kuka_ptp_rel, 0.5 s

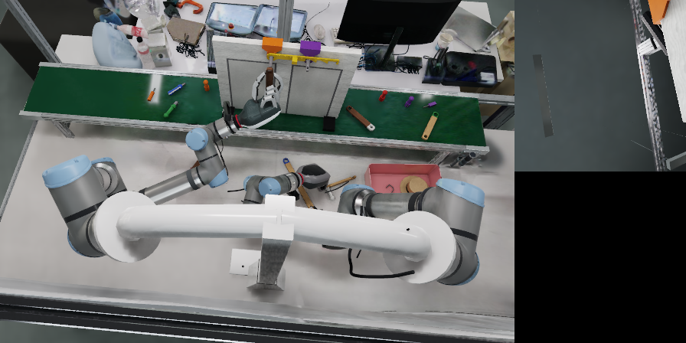R joints 18 -19 47 63 -60 -2, 445 -184 39, 22 13 -97, 49 -87 0, 37, tips -35 103 202, -33 156 203, -24 122 123, -46 121 109, -64 115 91. L joints -41 -126 -108 -6 89 259, 635 38 562, 81 -4 59, -4 -100 -1, 25, tips 40 109 195, 37 149 196, 26 121 119, 47 120 105, 66 113 87. Camera -203 24 1623, 40 3 -92, 8 -100 0

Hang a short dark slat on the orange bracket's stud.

R: GRIP(44.4)
L: PTP_REL {A1 -1.77, A2 -1.61, A3 2.67, A4 -0.39, A5 0.74, A6 -1.33}
L: GRIP(0.0)
